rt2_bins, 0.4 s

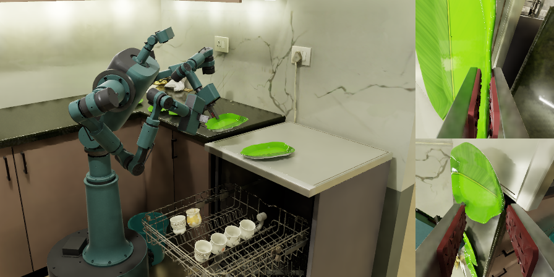R 334 -26 128, 43 75 -49, -24 -43 -87, 28. L 362 169 88, 54 -32 -78, -67 40 -63, 5. Camera 520 -1715 671, -10 93 -34, 99 10 0

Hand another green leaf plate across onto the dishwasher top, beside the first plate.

0 130 141 112 134 129 121 170 128 126 128 129 129 129 255
